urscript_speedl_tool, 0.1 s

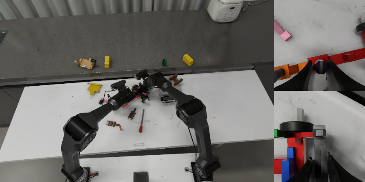R 33 887 570, -24 92 29, 80 2 60, 17. L -93 837 471, -17 89 41, 93 0 37, 15. Camera 933, -1 85 53, 100 2 0

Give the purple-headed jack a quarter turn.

speedl(in_tool([0.000, 0.000, 0.000, 0.00, 0.00, 0.00]), a=5) # right
rq_move(255) # right
speedl(in_tool([0.000, 0.001, 0.000, 0.25, 0.00, -0.49]), a=5) # left
rq_move(255) # left
